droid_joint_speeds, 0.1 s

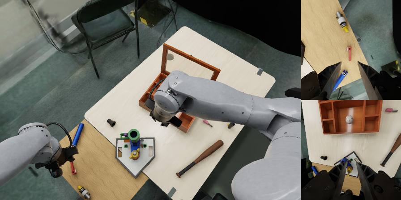R joints -62 -33 46 -118 150 -21 -86, 336 -190 173, 9 8 -99, -89 -44 -12, 21. L joints 1 -53 39 -89 33 -33 -40, 398 185 83, 0 0 -100, 12 99 0, 41. Camera 91 -19 902, 41 -23 -88, -48 -88 0

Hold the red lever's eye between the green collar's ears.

[0.24, 0.11, -0.28, -0.05, -0.15, 0.52, -0.09, 0.72, 0.00, 0.00, 0.00, 0.00, 0.00, 0.00, 0.00, 0.48]
